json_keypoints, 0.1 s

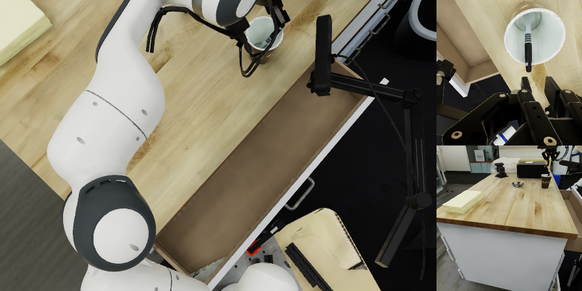R 547 -350 381, -1 -31 -95, 100 -5 0, 24. Camera 139 -9 1207, 23 -11 -97, -44 -90 0
{"arm": {"points": [548.2, -311.9, 495.3, 524.9, -348.5, 381.3, 568.8, -350.5, 381.4]}}

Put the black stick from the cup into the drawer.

{"arm": {"points": [547.7, -314.2, 490.3, 523.9, -350.5, 376.3, 567.9, -352.9, 376.4]}}
